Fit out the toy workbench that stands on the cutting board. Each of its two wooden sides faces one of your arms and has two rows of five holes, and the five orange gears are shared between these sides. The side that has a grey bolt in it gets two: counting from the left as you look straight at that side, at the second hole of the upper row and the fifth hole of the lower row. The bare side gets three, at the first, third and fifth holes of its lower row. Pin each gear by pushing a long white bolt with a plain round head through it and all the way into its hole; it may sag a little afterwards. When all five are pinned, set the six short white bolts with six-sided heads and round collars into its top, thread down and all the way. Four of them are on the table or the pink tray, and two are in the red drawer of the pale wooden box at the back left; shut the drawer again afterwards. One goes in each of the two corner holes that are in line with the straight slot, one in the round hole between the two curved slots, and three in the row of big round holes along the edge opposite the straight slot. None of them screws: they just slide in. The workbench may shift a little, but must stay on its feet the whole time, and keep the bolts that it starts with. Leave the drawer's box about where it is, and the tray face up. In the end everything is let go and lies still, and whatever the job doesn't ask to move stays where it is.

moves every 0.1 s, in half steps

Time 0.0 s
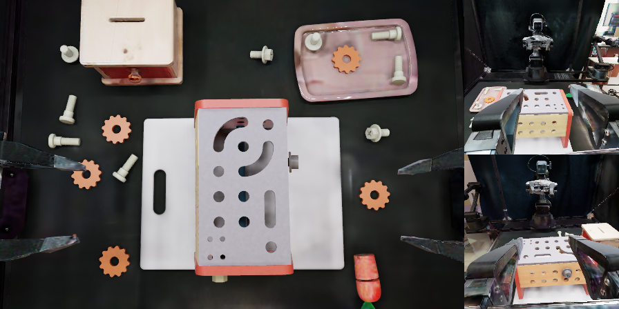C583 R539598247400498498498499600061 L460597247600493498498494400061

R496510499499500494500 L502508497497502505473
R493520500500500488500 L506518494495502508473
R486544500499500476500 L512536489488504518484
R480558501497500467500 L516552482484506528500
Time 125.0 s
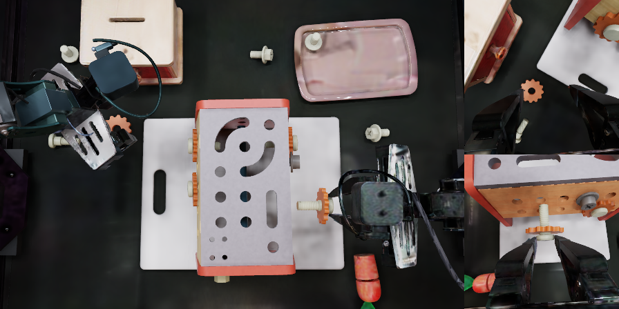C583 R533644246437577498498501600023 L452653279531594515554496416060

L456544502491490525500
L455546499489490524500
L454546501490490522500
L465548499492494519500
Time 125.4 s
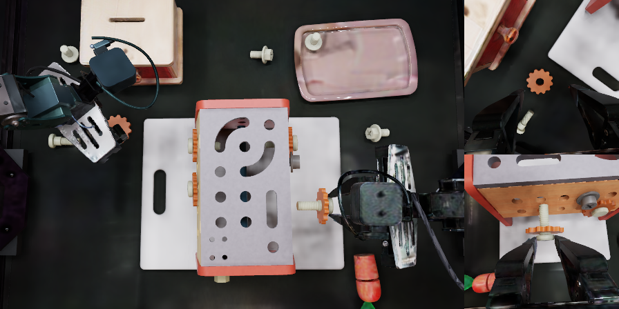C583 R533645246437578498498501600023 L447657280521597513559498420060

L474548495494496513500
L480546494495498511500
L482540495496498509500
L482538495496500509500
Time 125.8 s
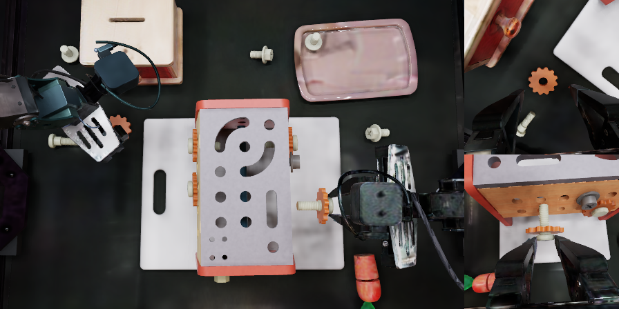C583 R533645246437578498498501600023 L445662280518598512561499421060

L484530495497500508500
L486530496496500507500
L487530494497500505500
L489532495498500506500
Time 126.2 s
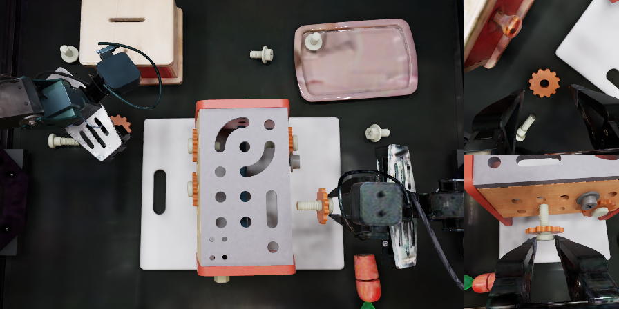C583 R533645246437578498498501600023 L445665281517598512561499421060

L487530494497502508500
L488524492497502508500
L487520491497502505500
L488516492
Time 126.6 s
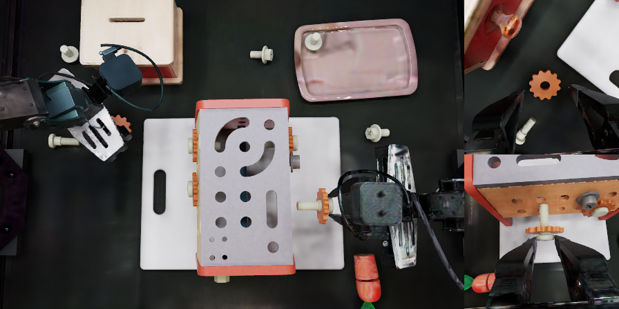C583 R533645246437578498498501600023 L445666281517598512561499421060

L487516491497502505500
L487514491498502506500
L485514493498502506500
L489512495498502506500
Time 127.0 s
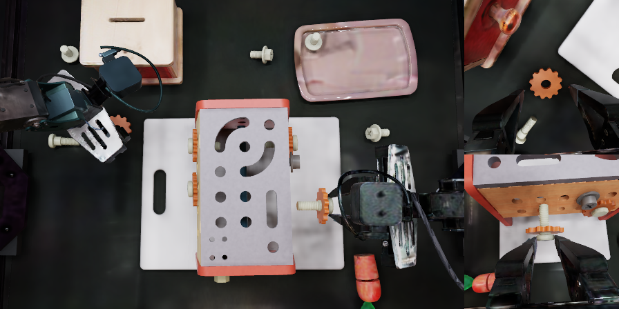C583 R533645246437578498498501600023 L444667281516598511561499421060

L493508496
L497504498
L497502498
hold
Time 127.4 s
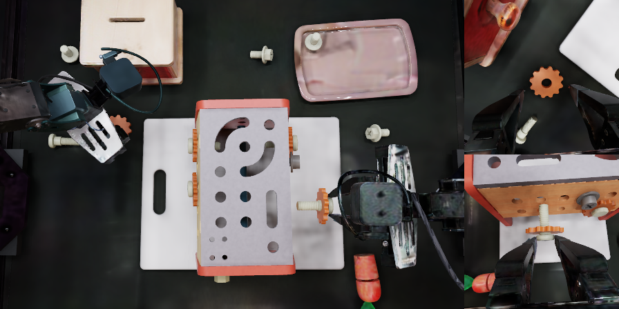C583 R533645246437578498498501600023 L443668280515598511561500421060

hold
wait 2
R497500501506494502490
R496502499512488500490
R491500499512486500490
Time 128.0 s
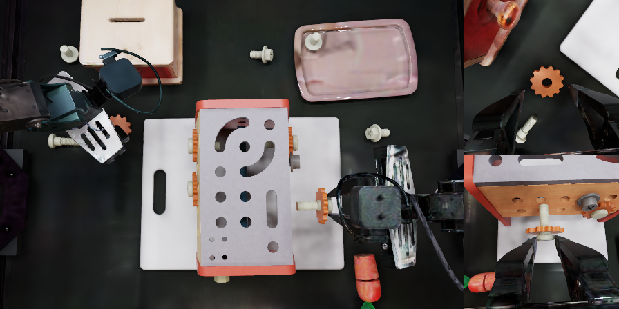C583 R532645246437578498495498600023 L443668280514598511561500421060

R489500498509488501490
R484496499503492502490
R481492500
R484490502
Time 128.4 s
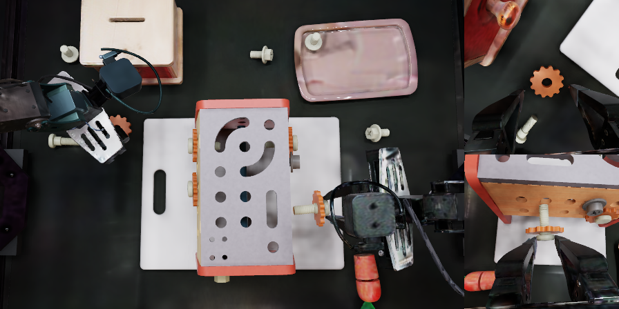C583 R531646245438578497489495599023 L443668280514598511561500421060

R490490505
R491492506
R491492506
R493492507
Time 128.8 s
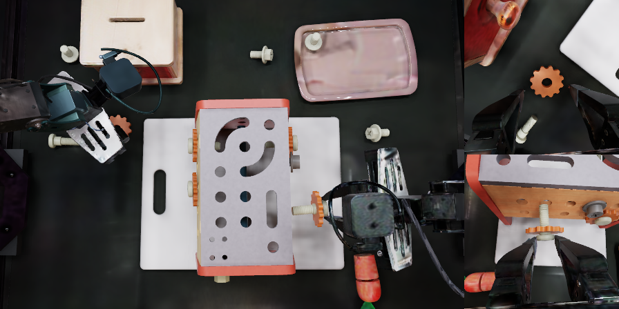C583 R531646245438578497489495599023 L443668280514598511561500421060

R494494506
R496496502
R497496501
hold
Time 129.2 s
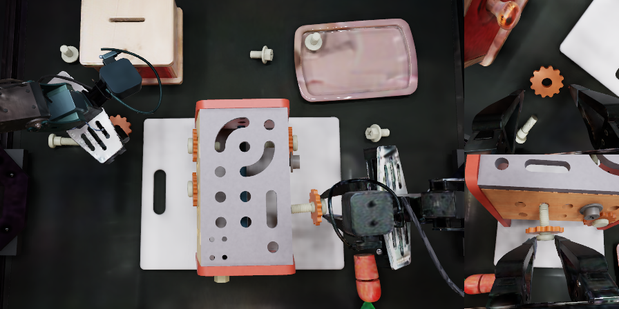C583 R530645246437577497490495599023 L443668280514598511561500421060

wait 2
R500500500498504499490
R500500500497506501490
R498500499
R498502496
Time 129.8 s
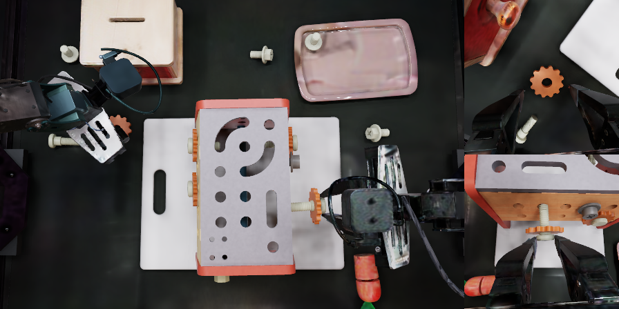C583 R530645246436577498492496600023 L443668280514598511561500421060

R497504498
R494504498499500497490
R495504497
R495502497
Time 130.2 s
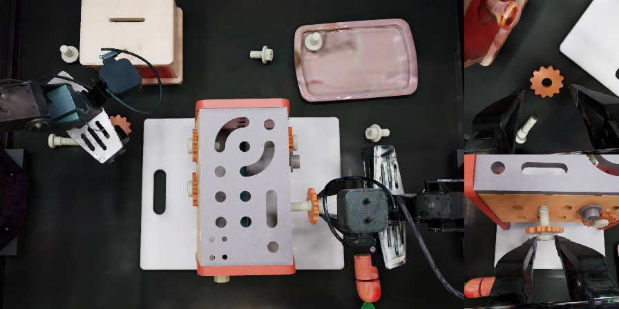C583 R529645246437578498492496600023 L443668280514598511561500421060

R498502499
hold
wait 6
R501502498498502496490 L503504499
R501502496494506494490 L502508497
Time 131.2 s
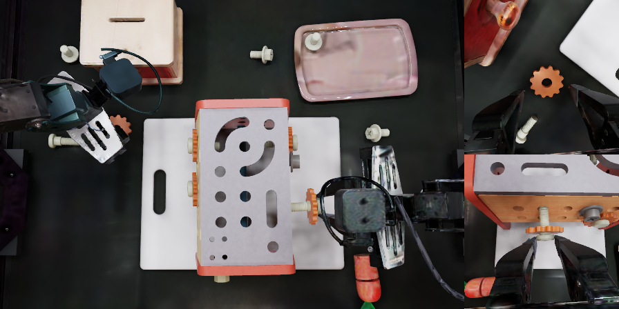C583 R529645246438579498493497600023 L443668280515598511561500421060

R494500494493508488490 L502516497
R490498493492506483490 L501522496497500501500
R482498495496502483490 L499524497
R479498496498502484490 L498520499
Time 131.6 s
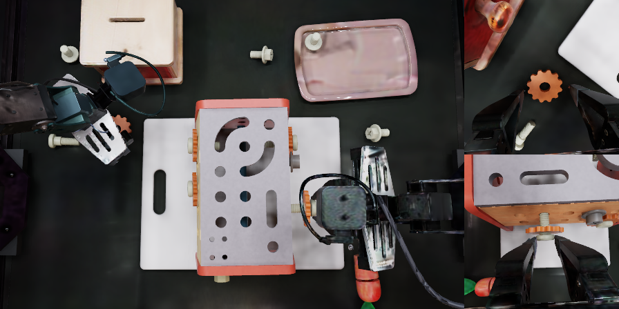C583 R526645245445583497496501600023 L444671280515598510561499421060

R479498499500500488490 L498518499
R487498498500500493490 L496514499
R488500500 L496510499
R486500500 L496508499
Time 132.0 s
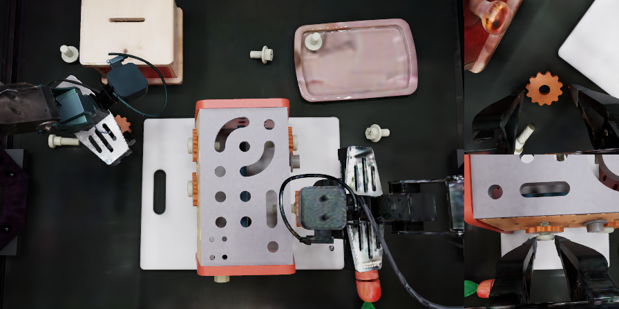C583 R523645245448586497496501600023 L445672280515598510561499421060

R484500502 L496508499
R486500500 L494508498
R490500501 L494506498
R492500502 L496504499
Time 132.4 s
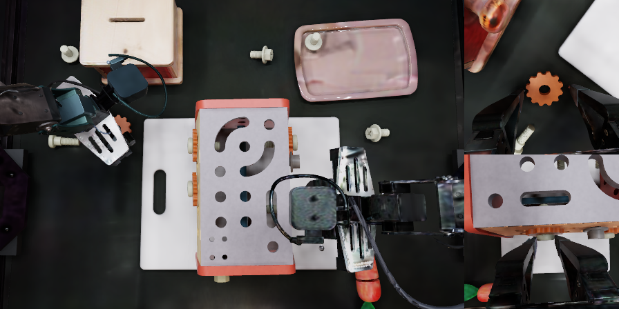C583 R521645245449586497496501600023 L445673280515598510561499420060

R496500502 L496504499
L497504501
L497504501500498500460
L499500502500498500460
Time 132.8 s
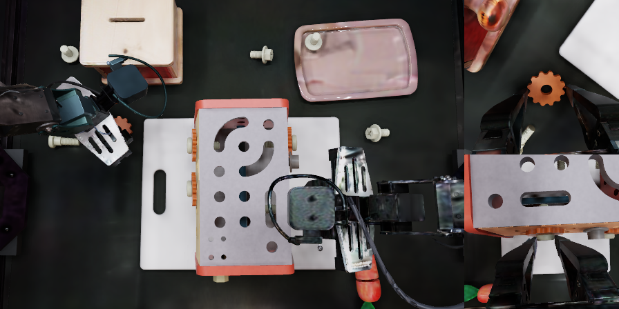C583 R521645245449586497496502600023 L444673280515598510561499420049

L499500502500500500460
L499500502500498500460
L499500502500498500460
hold
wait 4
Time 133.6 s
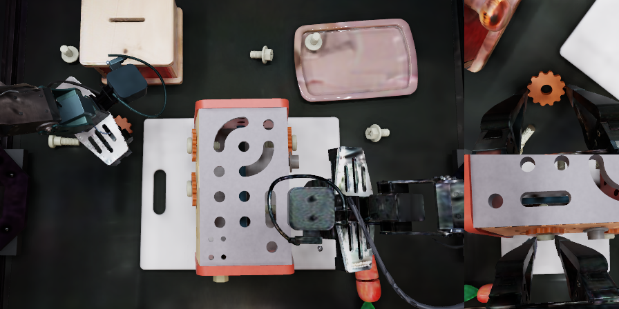C583 R521645245449586497496501600023 L444673280515598510561499421049

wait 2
R500500500501502498514 L500490500
R500500500501502498511 L498480499
R500500500500500500509 L510456495502502494490
L529436492503502485490
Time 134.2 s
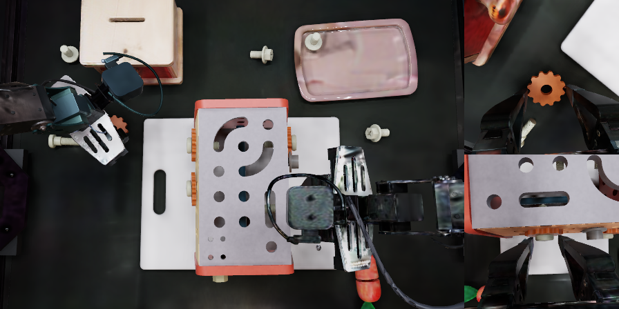C583 R521645245449586497497501600032 L443670279515598510562499422049

R508494498 L552426486504502476490
R513490499 L567428481504504469490
R517488499 L565438480504506469490
R521480501501500503500 L568436480503506466490
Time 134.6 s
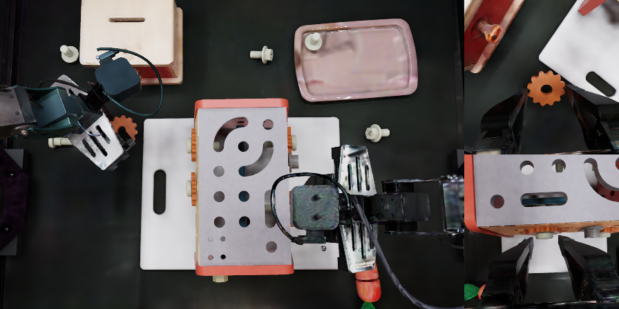C583 R521642245448585497497501600032 L451660277529595511561491421049

R527474503501500506500 L574432479503506466490
R528478504502500508500 L572434478503506466490
R519478508503500514500 L571432475501506465490
R508474510503500521500 L572426473501504462490
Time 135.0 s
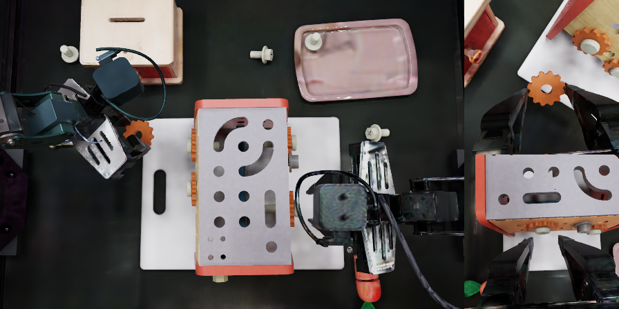C583 R523636246441581498496500600032 L460652273545589511557481420049

R501476510503498521500 L567428474502504463490
R494476513504498524529 L565426470502506463490
R487474513506500528529 L564424468501504462490
R486476510505500525517 L558428469500504464490
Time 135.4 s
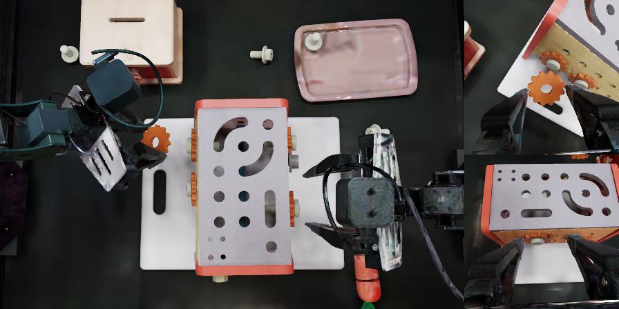C583 R521630248430571500496497600058 L468643269559580510552472420049

R480476509505500525500 L558422469498504463490
R475474510506498528500 L557418468499504461490
R477480509505498525500 L550424471500504467490
R474478511505500525500 L548422467500504464490
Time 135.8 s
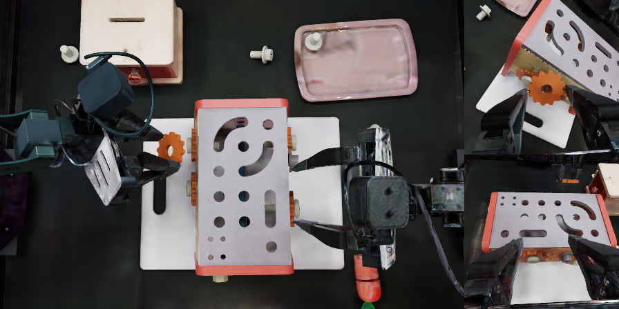C583 R515623250417556501496492600061 L476633264574566509545460420049

R467476510506500528500 L549416465497502460490
R471484508505500522500 L541426470497502465490
R468484508505498525500 L535424468495502463490
R463480509508498529500 L533418467495500461490
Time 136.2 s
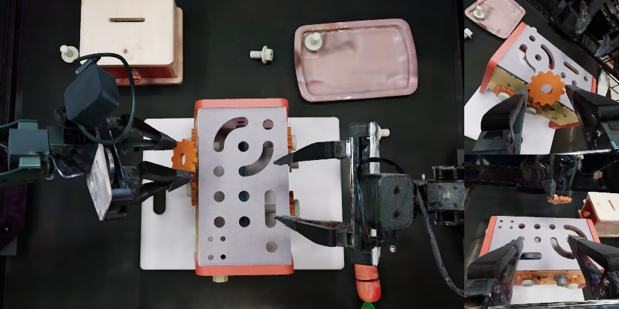C583 R508616251408540503497487599061 L482621260586550508536449422049

R474488507505500522500 L526436471496500469490
R474490507504500524500 L520438470497500467490
R468484508505500529500 L517432470493498462490
R466480509508498536500 L514422471492496457490
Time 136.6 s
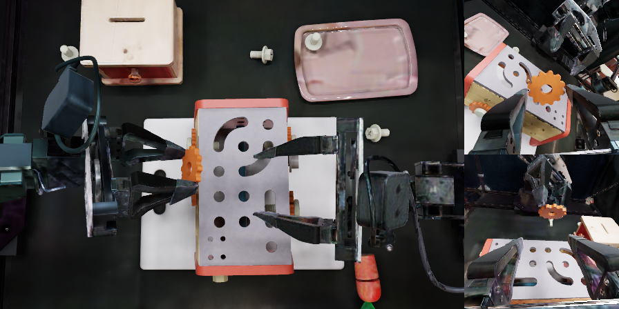C583 R502611253402521503500483599061 L485611256594532508527440425049

R468480508509498537500 L509426472494494458490
R478482505511498538500 L503442481495496468490
R483484504510498540500 L500458486496496476490
R492488502508498536500 L501476491499498487490
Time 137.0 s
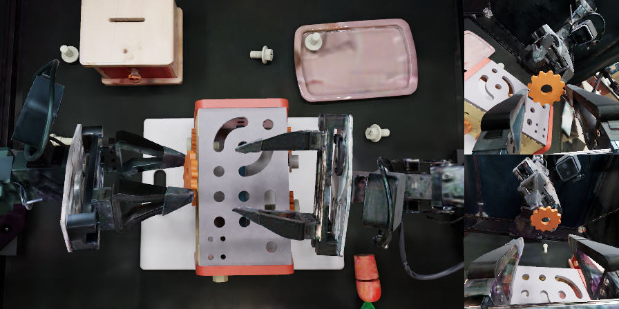C583 R497604254400496503504477597061 L486603254598515511519433428049

R496492499507498533500 L503484492500500493490
R493498500505500522500 L501490491
R491504499502500511500 L503492492
R489504498 L503492492
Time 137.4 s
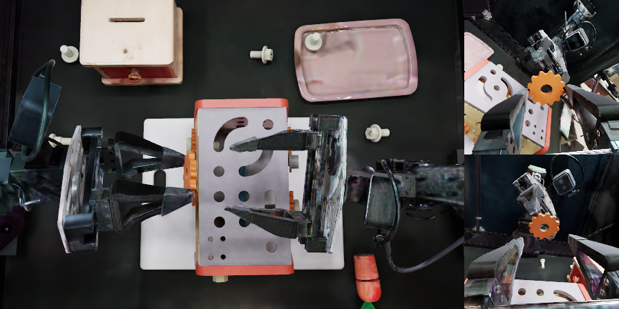C583 R495603254402483502507475597061 L486603254598514512518432429049

R488498497501500503500 L503492492
R486498496 L502494494
R484498495 L501494496
R487498494 L501494498
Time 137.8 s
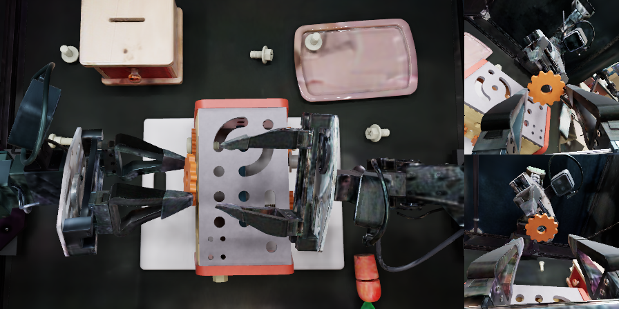C583 R493603255402481503508475596061 L486602253598514511517433428049

R493498493
R498502492
R499502490
R499502490
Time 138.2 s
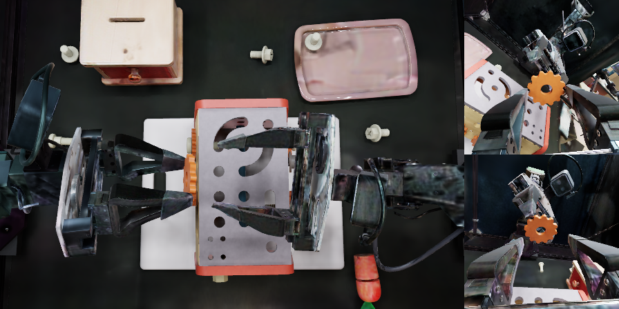C583 R492602255402481503508475596061 L486602253598514511517433428049

R499502490
R500502493
hold
hold
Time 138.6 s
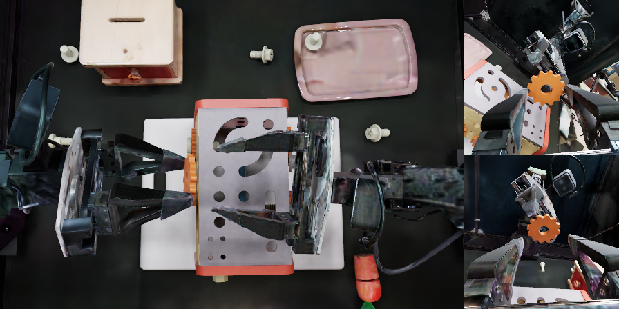C583 R492602254402481502507475596061 L486602253599513511517433428049

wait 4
R497500501
R493498500
R484496502502498501500
R478492500
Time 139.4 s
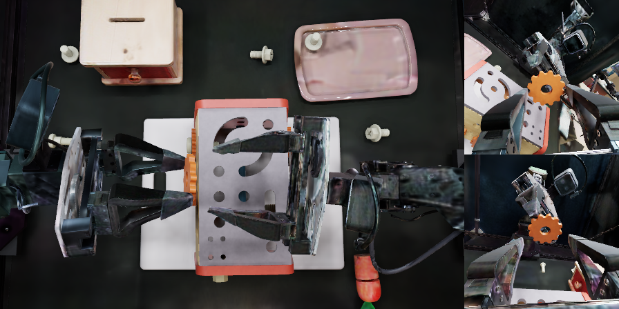C583 R490602253402482501506474596061 L486602253599513511517433428049

R483496501
R486496503
R488494504
R492496505
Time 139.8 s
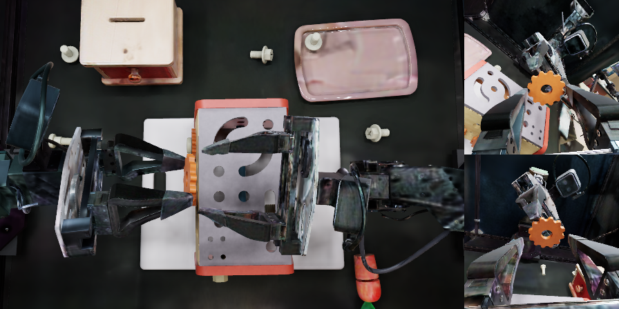C583 R488602253402481501506474596061 L486602253599513511517433428049

R495496504
R498496503
R498498503
R499496504
R499496504
R501496503
hold
R496498502
R496496502
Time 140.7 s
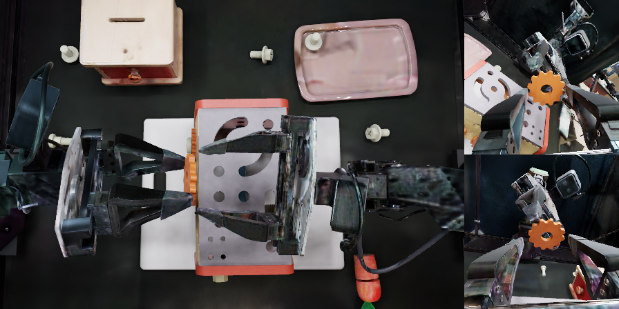C583 R487602253402481501506474596061 L486602253599513511517433428049

R489496502
R486498503
R489500502
R492500502
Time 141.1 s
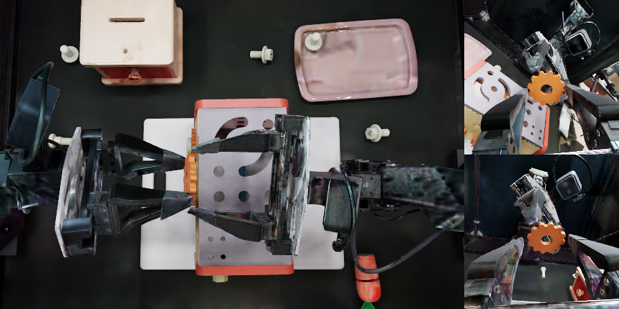C583 R485601253402481501506474596061 L486602253599513511517433428049

R492500502
R493500503
hold
hold
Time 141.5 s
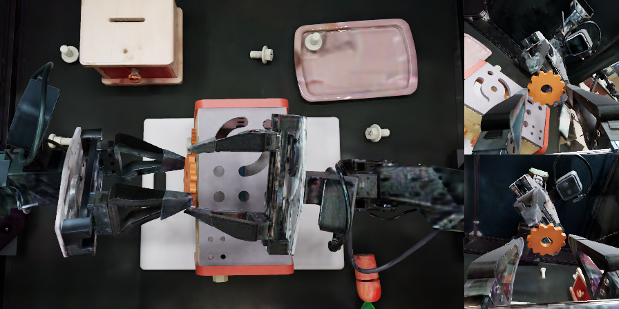C583 R485601253402481501506474596061 L486602253599513511517433428049

hold
R500504500500500500460
R500502500500500500460
R500500500500500500460
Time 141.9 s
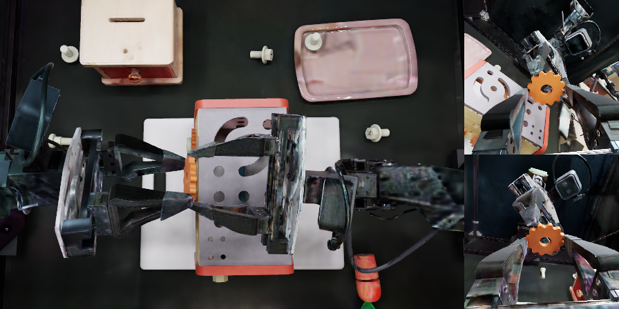C583 R484601254402481501506474596049 L486602252599513511517433428049

R501500498500500500460
R501500498500500500460
hold
hold
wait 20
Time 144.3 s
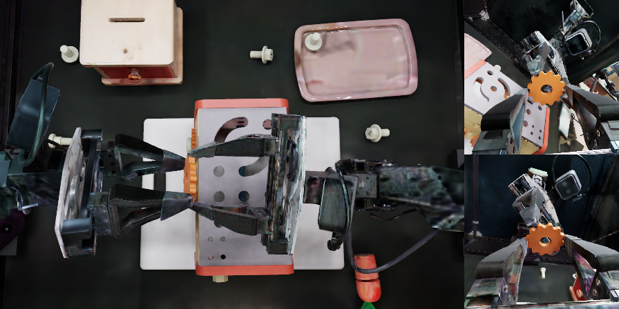C583 R484601254402481502507474596049 L486602252599513511517433428049

L501502498500500500514
L500502500500500500513
L500500500501500498511
hold
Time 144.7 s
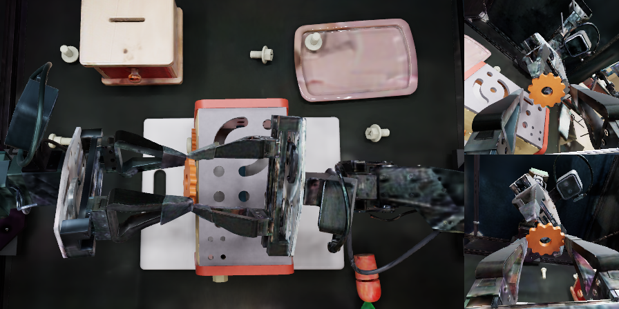C583 R484601253402481501506474596049 L486601253599512511516433428060

R499502504
R499500504 L500506500
R499500504 L500506500
R499502504 L500506500
